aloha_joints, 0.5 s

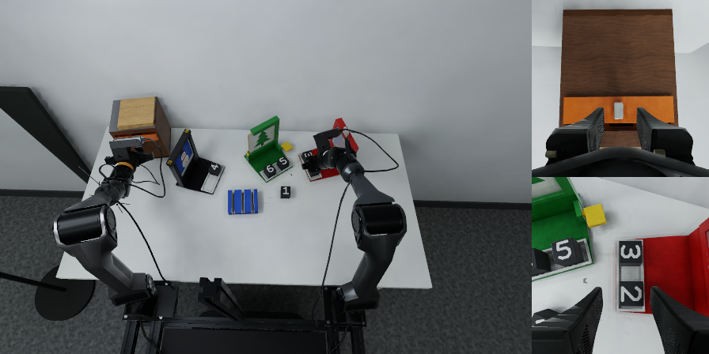R joints 7 108 -72 11 29 -23, 452 -216 97, 46 18 -87, 36 -93 -1, 48. L joints 17 98 -44 18 -26 -15, 452 402 152, 89 16 -42, -17 99 1, 34. Camera -98 -50 1001, 47 1 -88, 3 -100 1
[0.288, 1.704, -0.776, 0.311, -0.462, -0.268, 0.34, 0.126, 1.881, -1.253, 0.200, 0.513, -0.396, 0.48]

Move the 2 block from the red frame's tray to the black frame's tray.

[0.288, 1.704, -0.776, 0.311, -0.462, -0.268, 0.34, 0.110, 1.928, -1.193, 0.254, 0.402, -0.454, 0.49]
